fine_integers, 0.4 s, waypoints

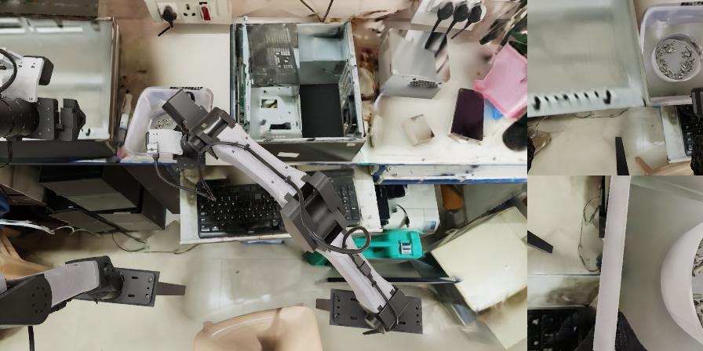R 311 190 169, 0 51 -86, 98 16 9, 5. L 277 358 411, 47 0 -88, 1 -100 1, 94. Camera 6 -36 1009, 31 2 -95, 9 -100 1
31074,18987,16899,-17470,-21162,-5723,466,27681,35758,41141,30427,227,7554,9400

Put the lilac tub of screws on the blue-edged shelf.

31673,19145,18093,-17479,-21120,-6233,0,27673,35747,41155,30422,227,7558,9400
